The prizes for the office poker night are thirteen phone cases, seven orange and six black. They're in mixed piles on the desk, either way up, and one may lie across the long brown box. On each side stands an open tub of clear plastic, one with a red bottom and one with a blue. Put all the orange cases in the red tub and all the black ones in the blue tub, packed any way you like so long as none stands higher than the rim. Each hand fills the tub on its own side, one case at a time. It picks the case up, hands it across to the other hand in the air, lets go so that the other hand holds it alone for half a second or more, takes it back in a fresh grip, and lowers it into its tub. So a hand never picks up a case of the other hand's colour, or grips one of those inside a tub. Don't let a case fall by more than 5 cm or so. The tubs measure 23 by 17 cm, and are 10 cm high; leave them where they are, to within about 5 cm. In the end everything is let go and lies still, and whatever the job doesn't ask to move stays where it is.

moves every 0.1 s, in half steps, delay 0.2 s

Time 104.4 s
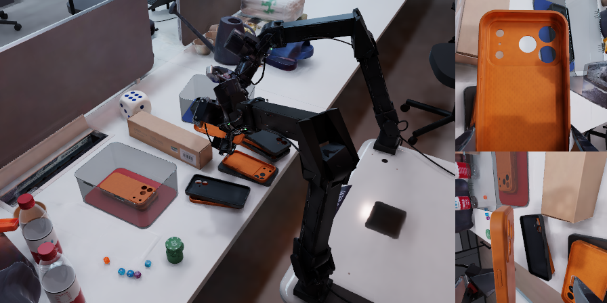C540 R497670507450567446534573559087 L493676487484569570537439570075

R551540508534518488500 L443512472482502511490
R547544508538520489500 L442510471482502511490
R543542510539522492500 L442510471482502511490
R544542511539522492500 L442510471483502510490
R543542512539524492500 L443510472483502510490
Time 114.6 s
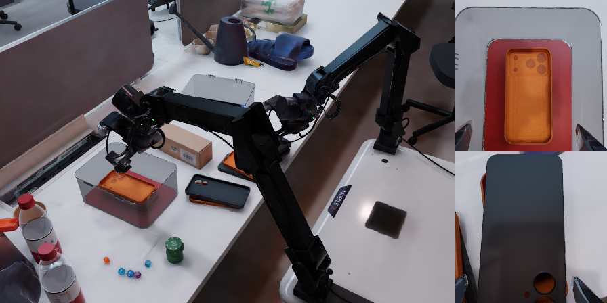C540 R533702510459582539572503569087 L433683461457587524547499588087

R506504512507502498500
R506504512507502498500
R506504512507502498500
R507502510507502498500
R507502508506502499500
R504504505
R503502502
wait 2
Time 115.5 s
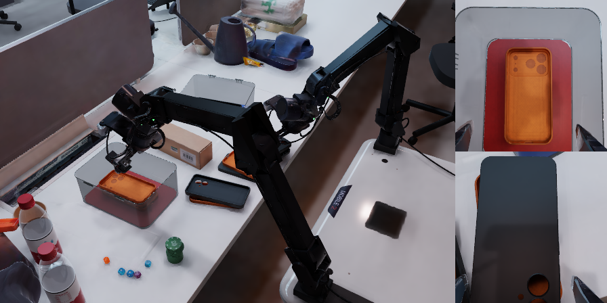C540 R534702511459582541572501569087 L433683461457587524547499588087

R497500498
R495502494
R495502494
hold
hold
hold
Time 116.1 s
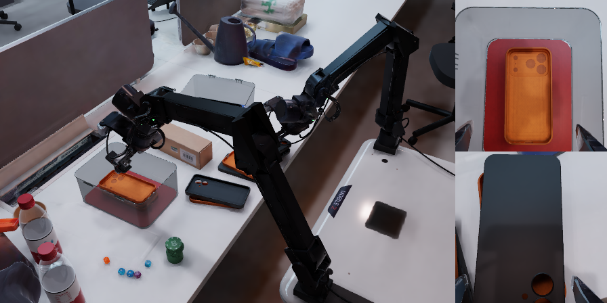C540 R533702510459581541572501569087 L433683461457587524547499588087

hold
hold
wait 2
R500512500
R498522499
R498518499
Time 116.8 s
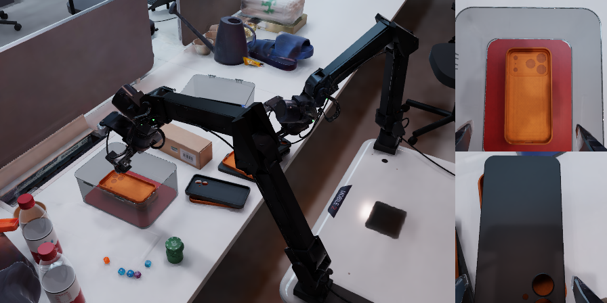C540 R533703510459581542573501569087 L433683461457587524547499588087

R500508500
L517494508505502494500
L534490515508504486500
R500502500500500500480 L549484524514504481500
R500502500500500500480 L558480529517504478500
